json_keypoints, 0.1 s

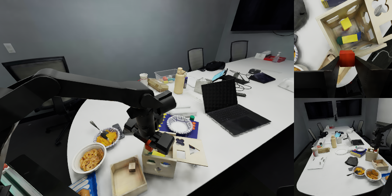R 361 -254 184, 14 -2 -99, -20 -98 -1, 25. Camera 107 -373 567, 77 37 -52, 42 -91 -3
{"arm": {"points": [344.1, -251.7, 302.3, 365.4, -232.1, 183.7, 356.4, -276.2, 183.4]}}

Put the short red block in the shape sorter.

{"arm": {"points": [373.1, -275.9, 301.3, 393.4, -261.3, 182.6, 386.7, -295.1, 182.3]}}
